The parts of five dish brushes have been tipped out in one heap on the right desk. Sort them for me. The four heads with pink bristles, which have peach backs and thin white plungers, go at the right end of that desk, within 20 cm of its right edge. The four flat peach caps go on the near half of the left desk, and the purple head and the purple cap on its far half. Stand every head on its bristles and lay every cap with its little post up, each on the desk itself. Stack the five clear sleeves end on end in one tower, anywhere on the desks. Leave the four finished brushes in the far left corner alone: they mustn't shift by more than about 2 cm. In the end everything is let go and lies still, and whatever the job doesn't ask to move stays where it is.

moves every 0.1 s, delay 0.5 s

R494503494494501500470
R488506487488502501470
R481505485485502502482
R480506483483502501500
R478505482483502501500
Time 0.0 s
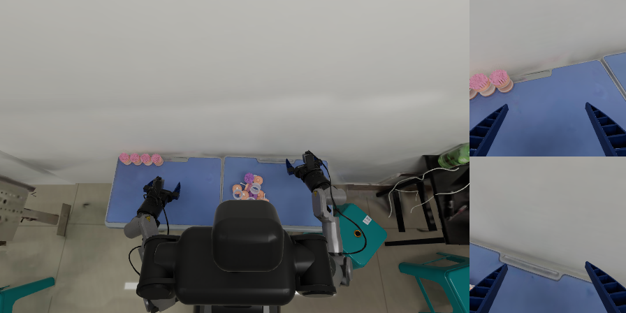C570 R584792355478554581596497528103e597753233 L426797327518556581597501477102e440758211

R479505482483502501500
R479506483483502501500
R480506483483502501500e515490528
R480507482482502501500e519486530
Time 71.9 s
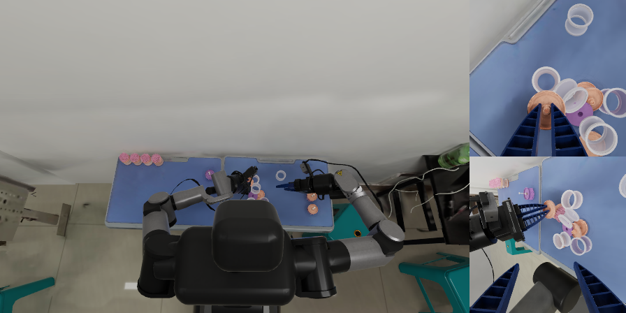C570 R561793315423563509564577505072e626716254 L523823332544584530562496422012e436748283

R493505497504495496500 L479504492
R492509497506493493500 L472504491
R489509496506492492500 L464507489500499502490
R492504497504495495500 L479504493
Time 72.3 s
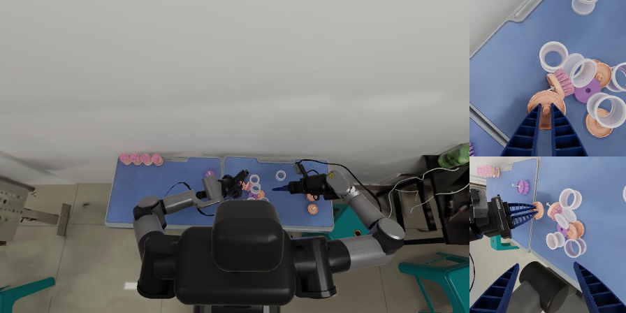C570 R557796314428569507569570517072e626715255 L512825327543585530562497422012e426747278

R493505497504495495500 L480504493
R492509497506493493500 L473504491501501500490
R488509496507492493500 L464507488
R491505497504495496500 L479504492500500501490e488497486
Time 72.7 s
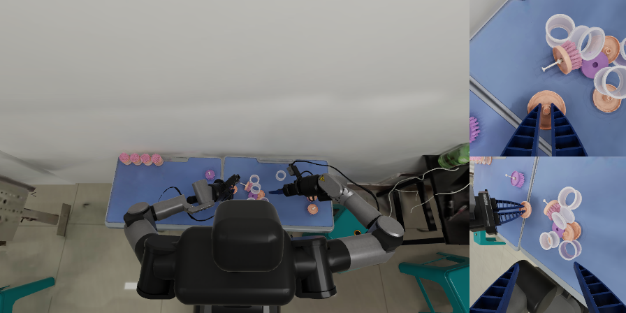C570 R554800312434575507573562528072e626715257 L502827323542586530562497422012e418746272

R491505496503495496500 L479505492e489498485
R491509497506493493500 L474505491500500501490
R487509496507492492500 L464508488
R491505496503495496500 L479504492
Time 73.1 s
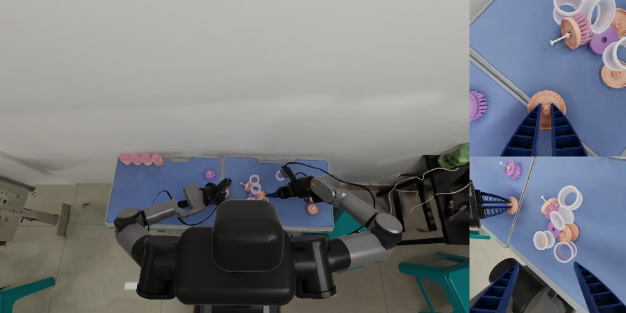C570 R551803311441580508576552539072e626715259 L491829319541586531562498422012e411744267

R488507495505493494500 L482511493
R487514495509489489500 L480517492
R479514491509487489500 L482521492
R480514492509488489500 L494517496
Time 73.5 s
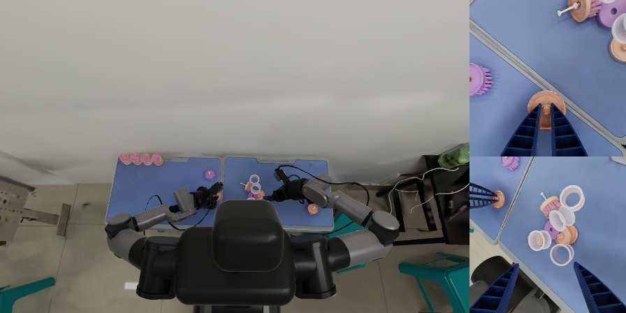C570 R548807310448585510577541549072e624716261 L481831315540587531562499422012e405741261

R480514492509488488500 L502508500500500501514
R480515492509488488500 L501503500500500501514
R486509494505492494500 L502500500500500500510
R489508494504494495500
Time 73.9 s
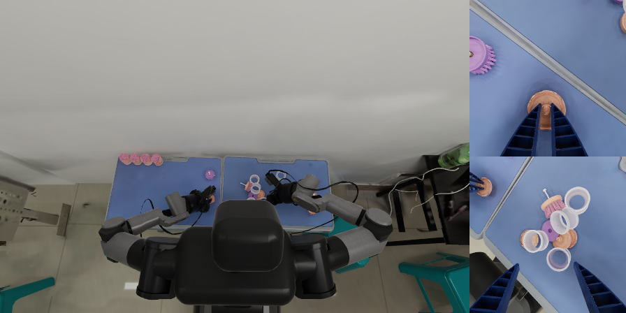C570 R544811309457589514574526562072e621721264 L472836312539587531562500422012e401739258

R492510497506493492500
R487509493505492493500
R493505496503496496500
R494505497502497497500
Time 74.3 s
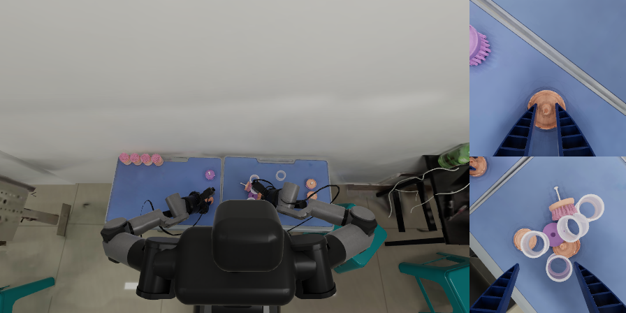C570 R537817307469593521566505575072e614731266 L471839311538587530562500422024e402740257

R496506498503496496500
R495506497502496496500
R497505498502497496500
R497504499502497496500
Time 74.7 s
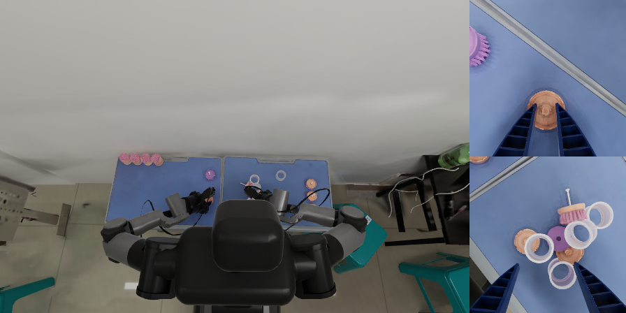C570 R533820305475593526559493581072e609736267 L472839311538587530562500422024e402740257

R498504498502497497500
R497504499502497497500
R498504498502497497500
R499503498
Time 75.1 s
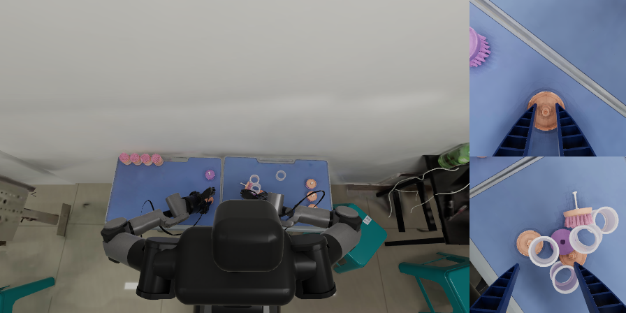C570 R531822304478593528554487583072e606739268 L472839311538587531562500422024e402740257

R501502499e500498505
R502501500e500497505
R502500501
R503501500
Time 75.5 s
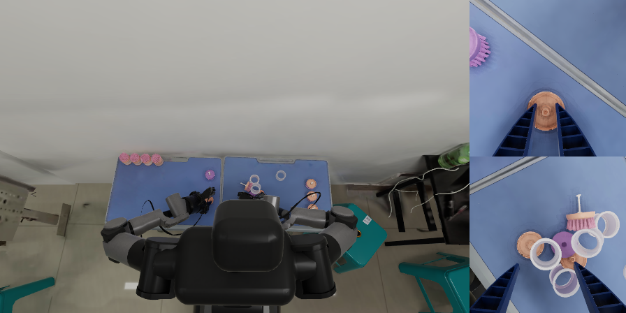C570 R530823304481593531551482584072e604741268 L472839311538587531562500422024e402740257

R502501500
R502501500
hold
hold
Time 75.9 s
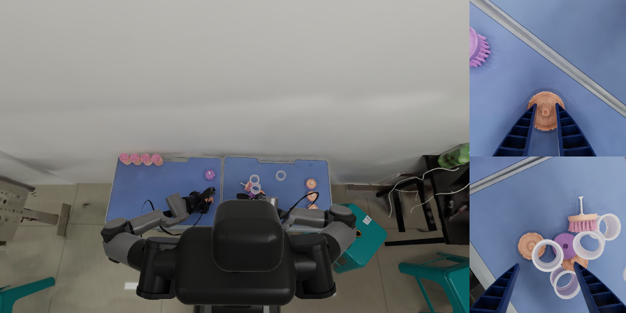C570 R529824304481593531549481585072e603741269 L472839311538587531562500422024e402740257

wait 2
R500511504498501501500
R498521508497501502500
R498520509
R497516507
R496512504
R497509503
R498505502500499501460
R499502501500499501460
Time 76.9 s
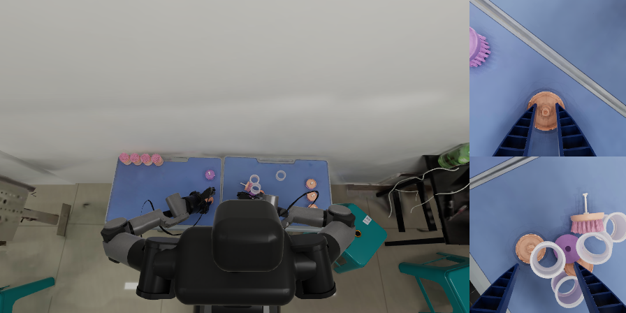C570 R529829305480594529550484585072e602742269 L472839311538587531562500422024e402740257

R500500500500500500460
R500500500500500499460
R500500500500500500460
R500500500500500500460
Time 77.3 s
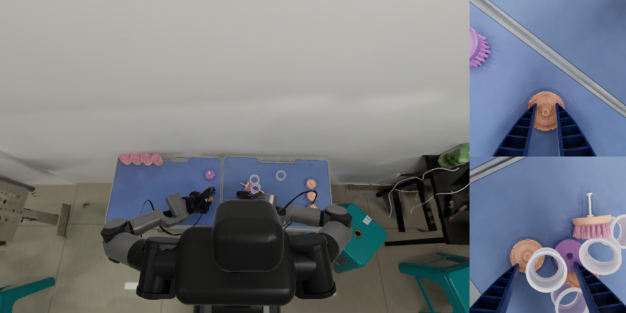C570 R528834307480594529551485585066e600743270 L472839311538587531562500422024e402740257

R501495500
R500490499
R499482500 L499494499
R499478501 L498488498
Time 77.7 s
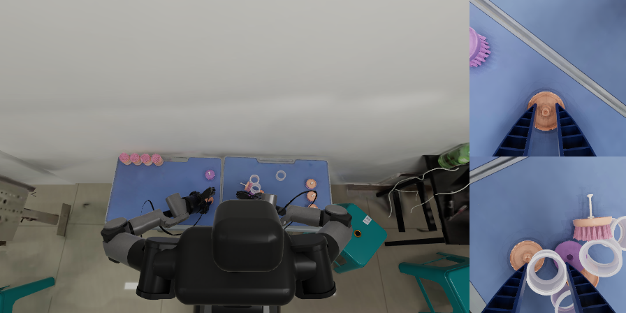C570 R528834307480594529550485585048e600743270 L472839311538587531562500422024e402740257

R499468502 L495481499
R499459502 L495476498
R498473503 L496484499
R498491503 L498495500
